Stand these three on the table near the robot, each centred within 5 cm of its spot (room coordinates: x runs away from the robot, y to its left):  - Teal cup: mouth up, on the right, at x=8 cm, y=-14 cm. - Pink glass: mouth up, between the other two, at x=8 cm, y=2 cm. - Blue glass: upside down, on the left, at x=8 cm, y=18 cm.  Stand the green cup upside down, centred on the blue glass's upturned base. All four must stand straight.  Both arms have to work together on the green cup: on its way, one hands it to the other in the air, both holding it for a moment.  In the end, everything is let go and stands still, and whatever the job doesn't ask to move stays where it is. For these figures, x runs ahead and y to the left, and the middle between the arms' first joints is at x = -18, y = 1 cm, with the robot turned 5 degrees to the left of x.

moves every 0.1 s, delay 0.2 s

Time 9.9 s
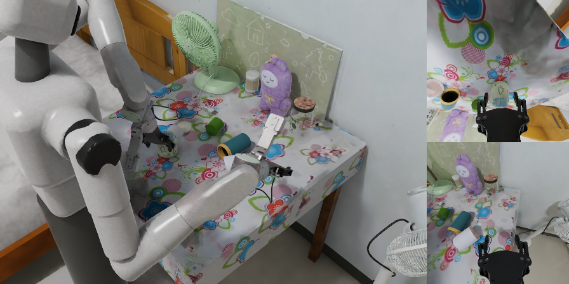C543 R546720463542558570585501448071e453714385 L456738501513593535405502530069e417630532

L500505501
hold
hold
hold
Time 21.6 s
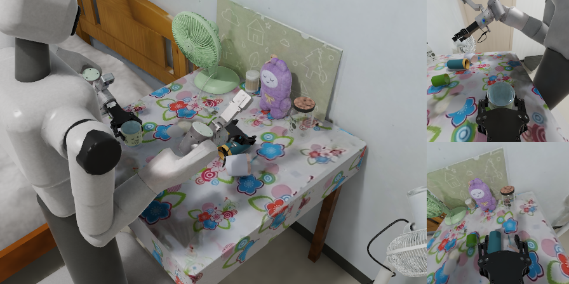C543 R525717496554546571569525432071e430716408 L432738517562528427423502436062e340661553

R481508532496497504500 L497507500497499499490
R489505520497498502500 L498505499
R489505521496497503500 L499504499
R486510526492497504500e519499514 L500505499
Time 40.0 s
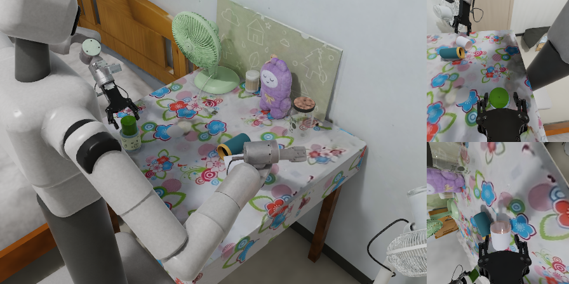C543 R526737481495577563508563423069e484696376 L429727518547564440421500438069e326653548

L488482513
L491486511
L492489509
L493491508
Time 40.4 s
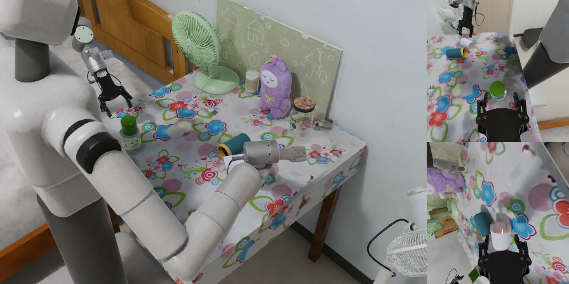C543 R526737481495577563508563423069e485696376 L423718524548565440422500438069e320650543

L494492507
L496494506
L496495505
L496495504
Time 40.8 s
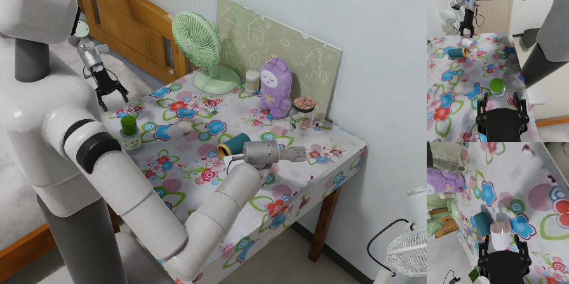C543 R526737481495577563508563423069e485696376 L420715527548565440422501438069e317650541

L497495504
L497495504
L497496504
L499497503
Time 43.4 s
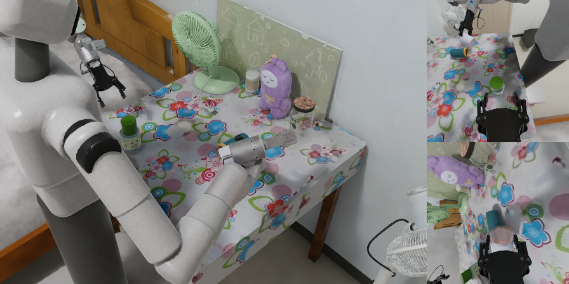C543 R523731487504569573532568434063e480698373 L418713529548564441422501438069e316649540

R480494498509492486490
R479494497508492487490
R477496496507492487490
R476495497508492486490
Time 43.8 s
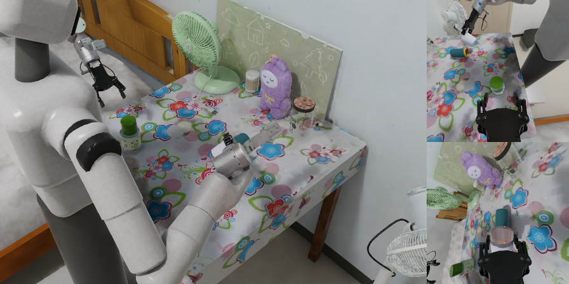C543 R517726488509557581552567447063e472699367 L418713529548564441422501438069e316649540

R473497496508491486490
R471499496507491486490
R469501496507492486490
R467501497508492486490
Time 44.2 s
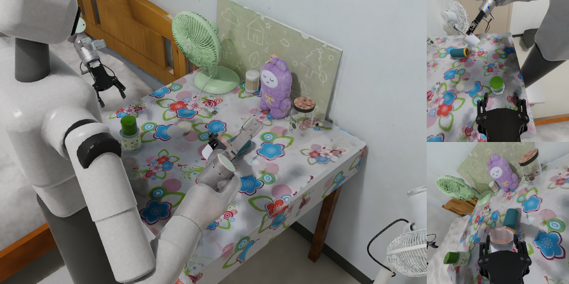C543 R507723487510543590574557465063e466695357 L418713529548564441422501438069e316649540

R463503497508492486490
R462504496507492486490e482495488
R461505496507493487490e481497491
R462505498507494488490
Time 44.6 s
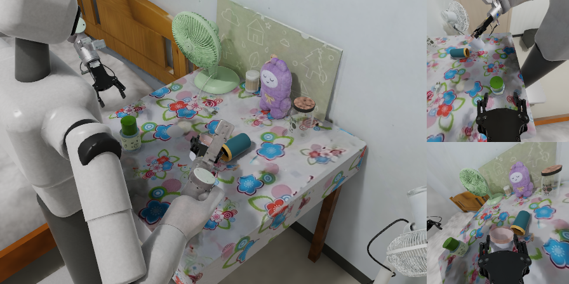C543 R495722487507529595589541481063e462691351 L418713529548564441422501438069e316649540

R471505498504496493490
R473506498504497494490
R468506498506496490490
R466509498505496491490
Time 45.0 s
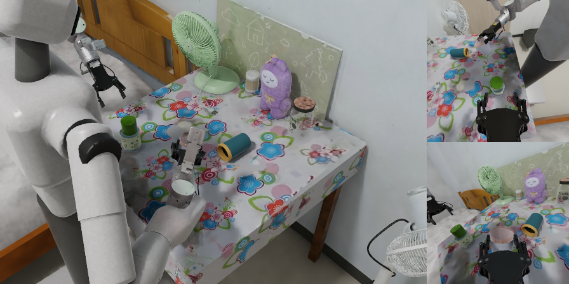C543 R481723486504519598596526491063e456690348 L418713529548564441422501438069e316649540

R467511498504497492490
R468512498504498492490
R471513498503498494490
R481509499502499496490
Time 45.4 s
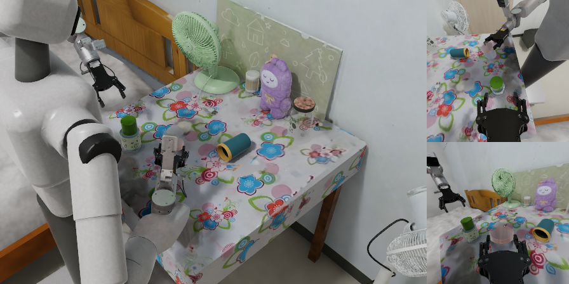C543 R469725486500512599599512498063e452690347 L418713529548564441422501438069e316649540

R486509499501500497490
R487510499501501497490
R488510499501501498490e485504503
R490508500501501499490
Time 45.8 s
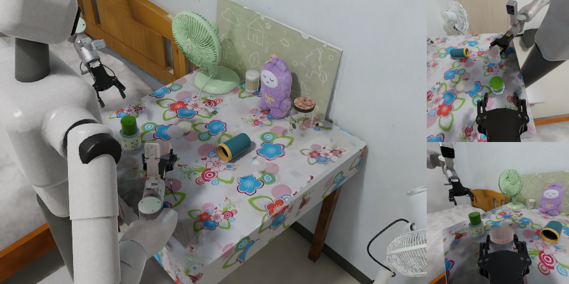C543 R459729485499508600600503501063e447692348 L418713529548564441422501438069e316649540

R493506500500501499490
R496506500
R497506499
R498507499
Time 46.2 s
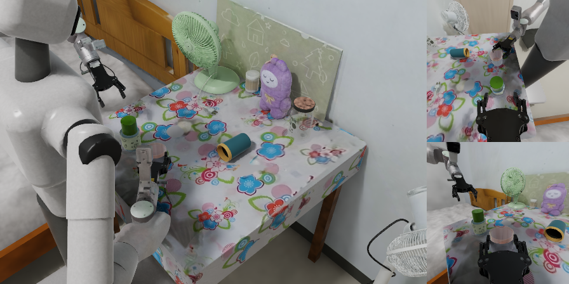C543 R455732485499508600600501501063e443693349 L418713529548564441422501438069e316649540

R498507500
R498506500
R499504501
R501502501
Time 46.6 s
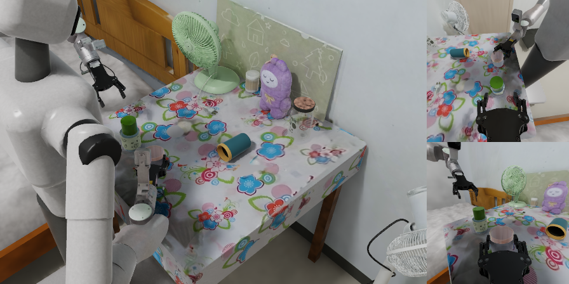C543 R454734485499508600600501501063e442694349 L418713529548564441422501438069e316649540

hold
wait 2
R501503500
R501507499
R501508499
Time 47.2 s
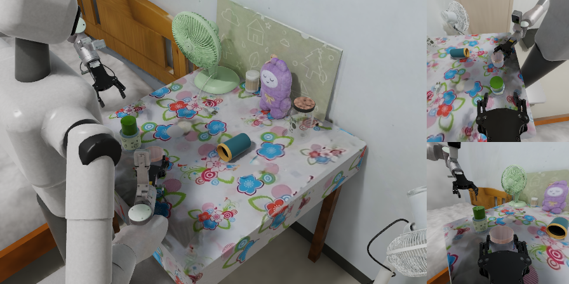C543 R454735485499508600600501501063e442694350 L418713529548564441422501438069e316649540

R500507500500500499490
R499503501500500499514
R499502500500500500508
R500502500500500500506
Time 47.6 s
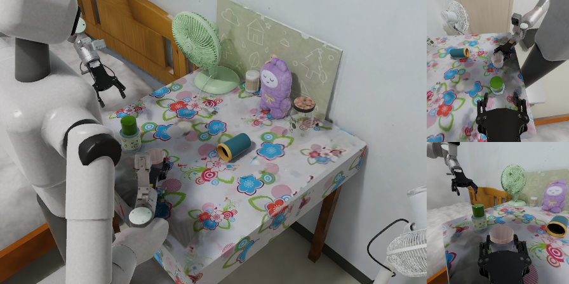C543 R454737485500507600600500500063e442695351 L418713529548564441422501438069e316649540

hold
hold
hold
hold
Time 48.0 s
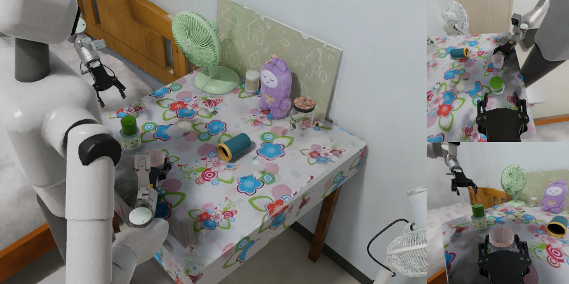C543 R454738485500507600600500500069e442695351 L418713529548564441422501438069e316649540

R501493489
R503484478499499499500
R505487482498494493500
R505494491497489488500
R507496497496487486500
R507495499496487485500
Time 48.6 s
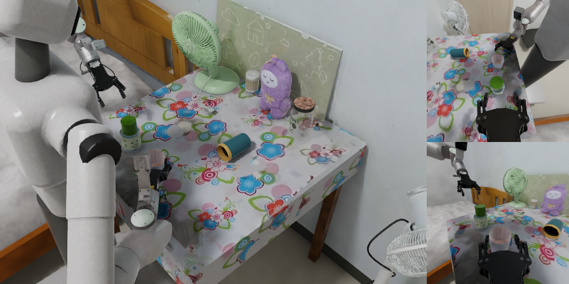C543 R455734479495509599600494506069e446689346 L418713529548564441422501438069e316649540

R508494500497487485500
R509495501497487486500
R510495501497487485500
R511495502497487485500
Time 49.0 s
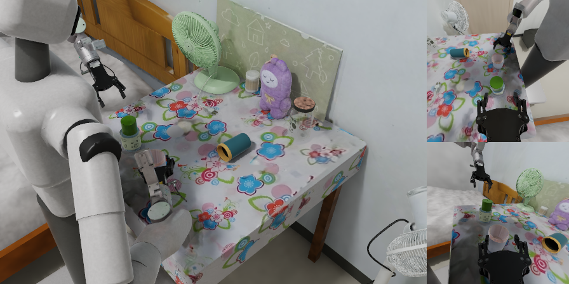C543 R457733479480516597595478523069e456687345 L418713529548564441422501438069e316649540

R512495502497488485500
R513494503498488485500
R513494503498487485500
R514495504497487485500
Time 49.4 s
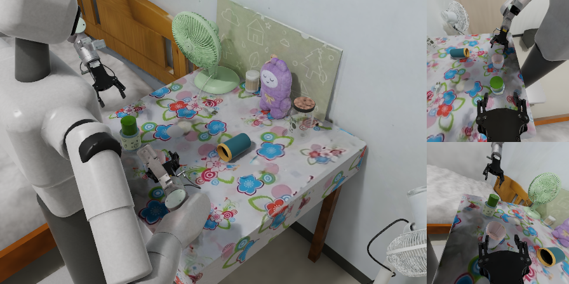C543 R461731479465528590580460544069e467685348 L418713529548564441422501438069e316649540

R516495505497488485500
R517495506497488485500
R518495506497488485500
R519495507497488485500
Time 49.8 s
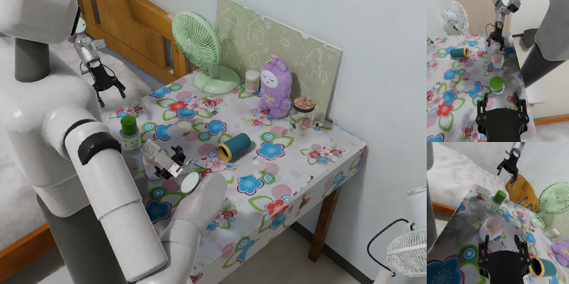C543 R464730480457538582563449558069e475684352 L418713529548564441422501438069e316649540

R520494508498488485500
R520493509498488485500
R521494510498488485500
R521493511498488486500
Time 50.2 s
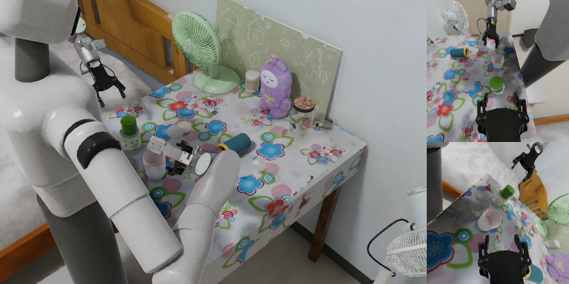C543 R471729482451554569537441572069e483685360 L418713529548564441422501438069e316649540

R522493512498489486500
R523493513498489485500
R524494514497488485500
R524494514497488486500
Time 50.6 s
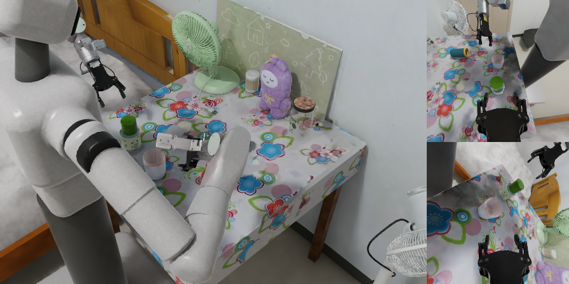C543 R479729484453567557510440580069e490687370 L418713529548564441422501438069e316649540

R525493516498489486500e525484529
R526494516498489485500e525479528
R532495515497489484500
R530495517497489485500
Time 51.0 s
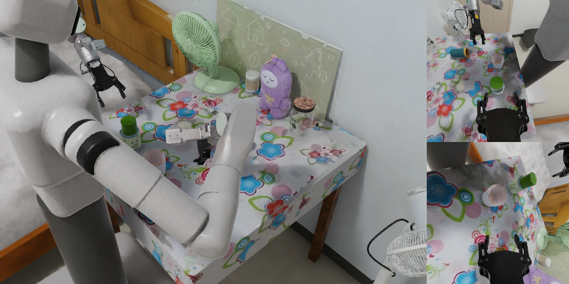C543 R488728489458579545484445582069e498685383 L418713529548564441422501438069e316649540

R529497519497489485500
R529498519497489485500e516479532
R530500521497490485500e515475531
R533499519497491485500
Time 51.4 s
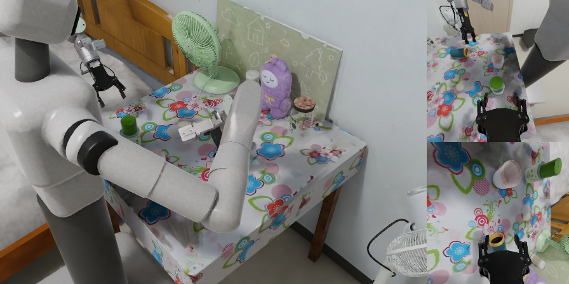C543 R500729494471589534459456580069e504680395 L418713529548564441422501438069e316649540

R520498515498494491500
R514502512498496493500
R514506510498497492500e506485513
R511506510499497494500e507481510
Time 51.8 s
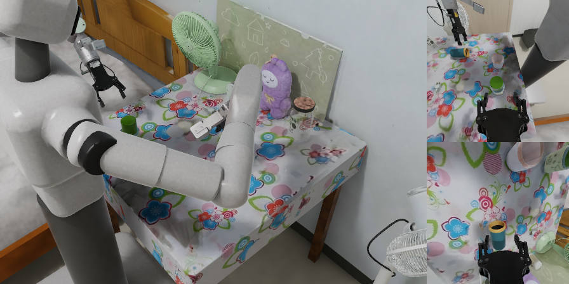C543 R510729500483595527444468577069e507674405 L418713529548564441422501438069e316649540

R513502507499498494500
R508500504499499496500
R502503504
R503505503500500499500e504487503
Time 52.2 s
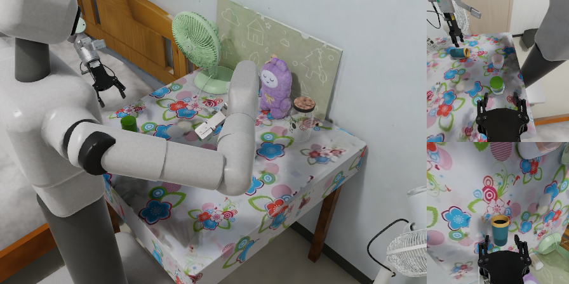C543 R515732504491596525439475575069e509669410 L418713529548564441422501438069e316649540

R502506503e505484502
R507503502500500497500
R506503502
R502505503500500499500
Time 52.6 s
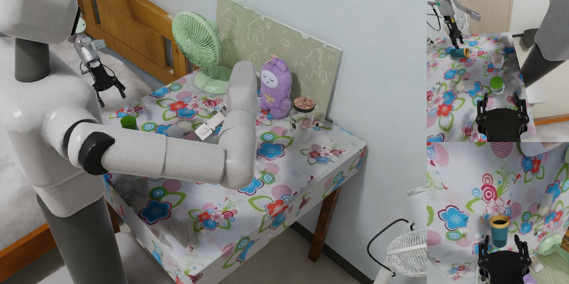C543 R516734505492597524438476575069e510666411 L418713529548564441422501438069e316649540

R501505502e502491504
R499503501e502491503
R503498500
R502499500
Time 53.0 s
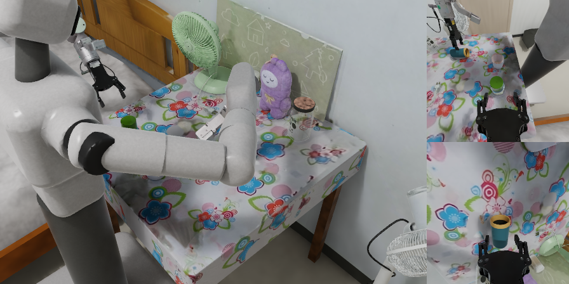C543 R516736506493597524437477574069e510665412 L418713529548564441422501438069e316649540

hold
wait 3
R500512502
R498525505
R494528505
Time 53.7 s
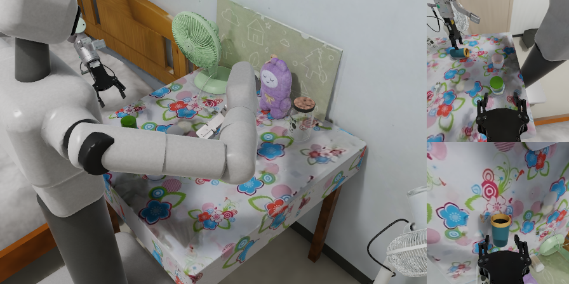C543 R517736506494597525437477574069e510664413 L418713529548564441422501438069e316649540

R494523504499500501500
R496516504
R496513504
R497508502500500500460
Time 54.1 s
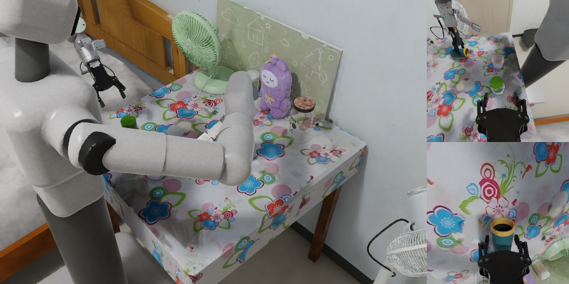C543 R517744508494597524438477575069e509667415 L418713529548564441422501438069e316649540

R498503501500500500460
R498501500500500500460
R498501500500500500460
R498501500499499500460
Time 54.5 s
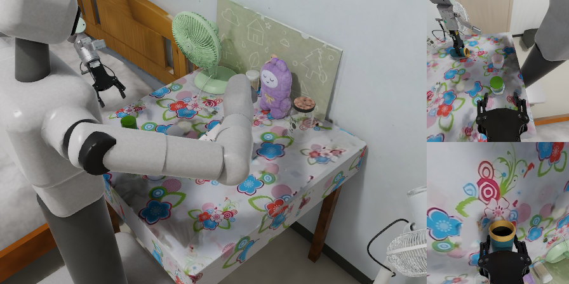C543 R516747509494597524438478575062e508669416 L418713529548564441422501438069e316649540

R494491495499501504490
R491481490500504508490
R491479485501507511490
R489483481500509514490
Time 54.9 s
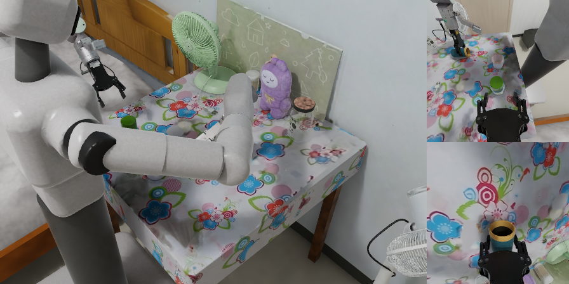C543 R514747508492597523439477576062e508668416 L418713529548564441422501438069e316649540

R486487478499509516490
R485489476499509516490
R485490474499509515490e504491472
R484491473499509515490e503490471
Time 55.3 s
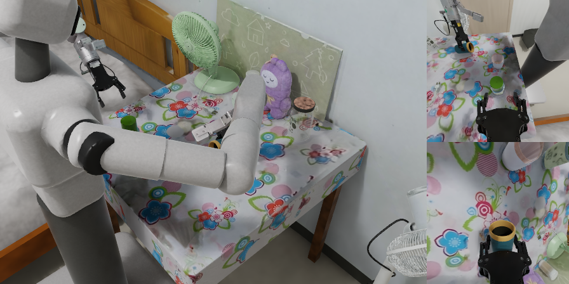C543 R508738500472593525457465583062e510666406 L418713529548564441422501438069e316649540

R485491473499509515490
R484492473499509516490
R483495472498509516490
R483495473498509516490
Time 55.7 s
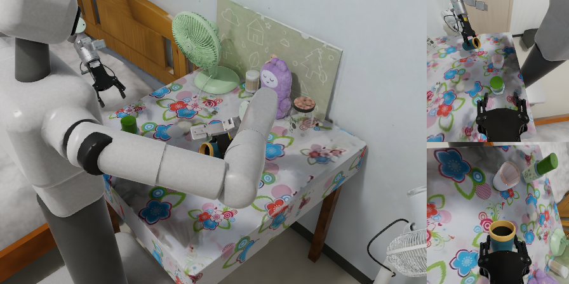C543 R500734489455584529478458588062e510664395 L418713529548564441422501438069e316649540

R483496474498509516490
R484497474498509516490
R484498475498509516490e495494476
R484499476498509516490e495493478
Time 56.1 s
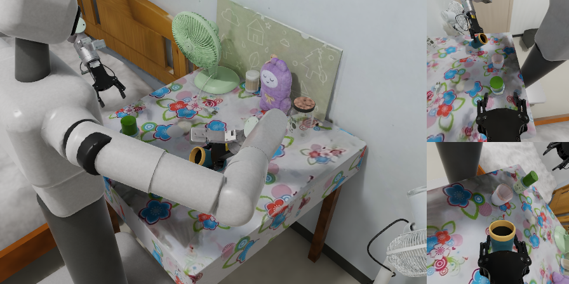C543 R493732479440572535500457590062e509663384 L418713529548564441422501438069e316649540

R486499477498509516490
R486499479498509516490
R486501480497509516490
R486501481498508517490
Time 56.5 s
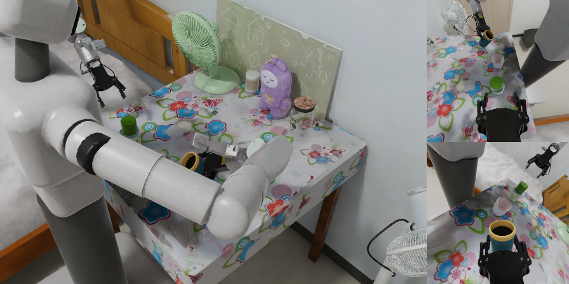C543 R487730470429557542523462590062e506662376 L418713529548564441422501438069e316649540

R488501483498508517490
R490503483497509516490
R491504485497509516490
R491505486497509517490
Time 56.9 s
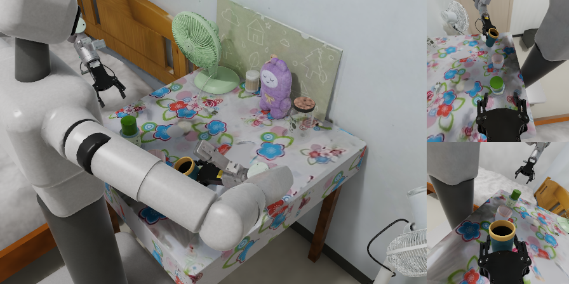C543 R483730465424542549540471587062e504662371 L418713529548564441422501438069e316649540

R492505488497508517490
R493506489498508515490
R495505493499505509490
R495504494498504509490
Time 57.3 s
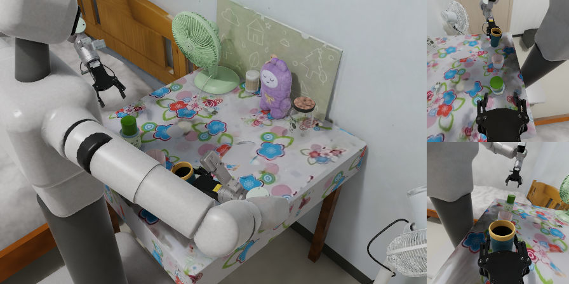C543 R480731459423523559558487580062e502664368 L418713529548564441422501438069e316649540

R496502497499505511490
R496504496499503507490
R496505497499501504490
R497505499
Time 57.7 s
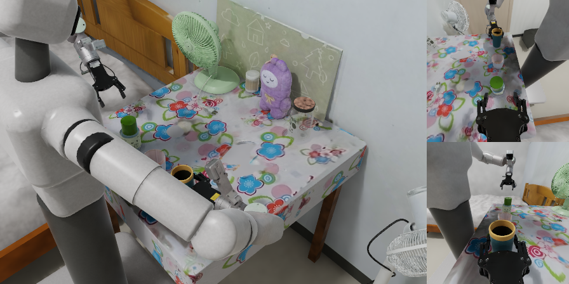C543 R478732457425514565565497576062e501666367 L418713529548564441422501438069e316649540

R497506498500501502490
R497504499
R498503499
hold
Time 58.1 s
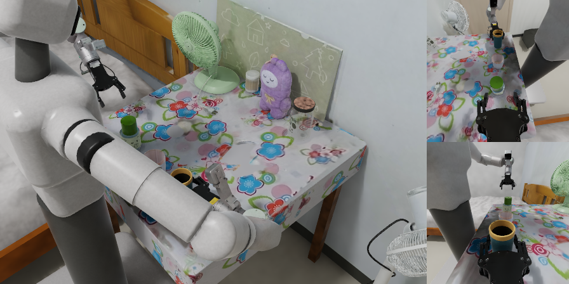C543 R478734456425512566566500575062e500667368 L418713529548564441422501438069e316649540

hold
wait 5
R500503501500500501490
R500506501
R499507500
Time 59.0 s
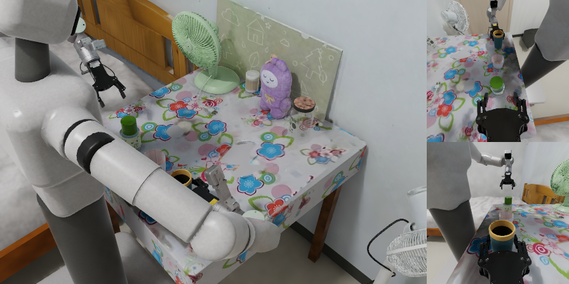C543 R477735456425511566566500575062e500668368 L418713529548564441422501438069e316649540

R500506499
R500504499500500501514
R500502500500500500509
R499501500500500500508
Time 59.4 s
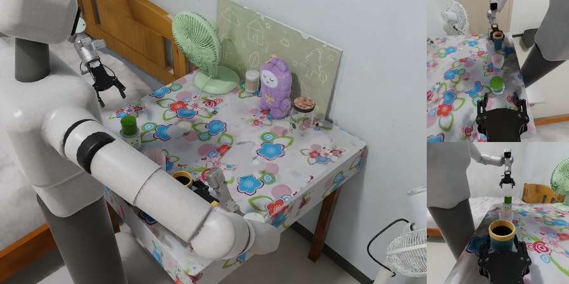C543 R477737456425510566566500575062e500670369 L418713529548564441422501438069e316649540

hold
hold
hold
hold
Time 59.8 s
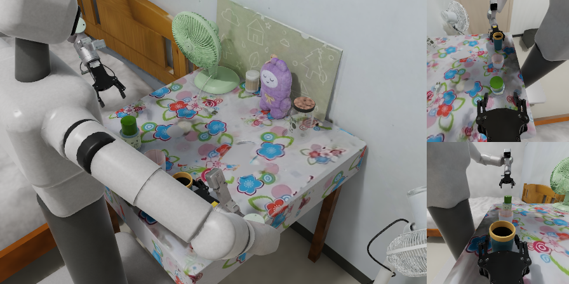C543 R477737456426510566566500575069e500670369 L418713529548564441422501438069e316649540

R508494492
R517489484
R526480480496502496500
R528473479492504493500
R525468481494504494500
R521469484496503495500
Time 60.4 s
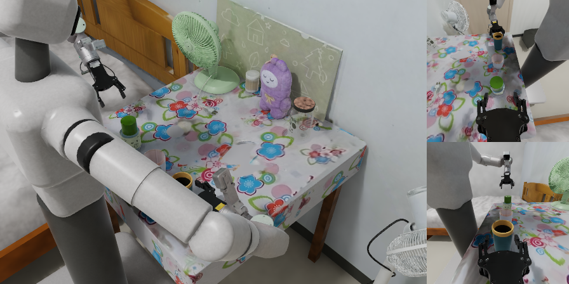C543 R482733451425512566566502575069e500666366 L418713529548564441422501438069e316649540

R511482492498502497500
R505493497
hold
hold
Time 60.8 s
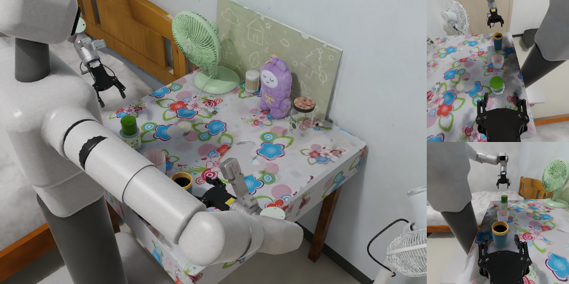C543 R490723445430522568570503572069e497655358 L418713529548564441422501438069e316649540

hold
hold
hold
hold
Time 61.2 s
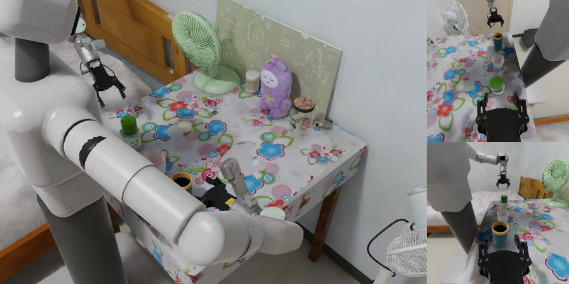C543 R490723445430522568570503571069e497654357 L418713529548564441422501438069e316649540

hold
hold
hold
hold
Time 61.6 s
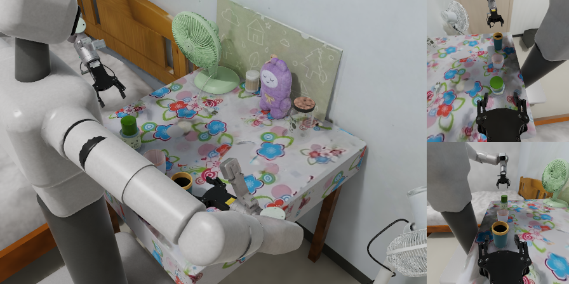C543 R490723445430522568570503571069e497654357 L418713529548564441422501438069e316649540

hold
hold
hold
